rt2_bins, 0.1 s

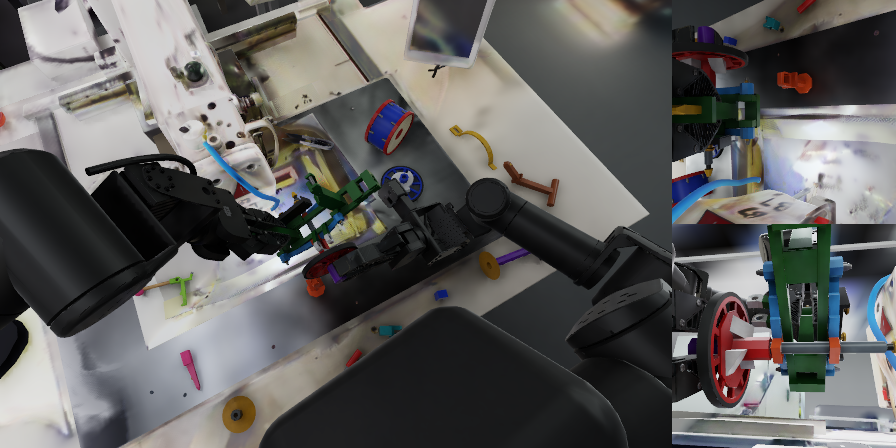R 279 -68 179, 0 94 34, 0 34 -94, 20. L 366 -5 223, -1 -50 -87, 100 -1 0, 16. Camera 137 14 757, 35 -19 -92, -47 -88 0

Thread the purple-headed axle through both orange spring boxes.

0 129 128 128 126 128 126 178 128 128 128 128 128 128 255
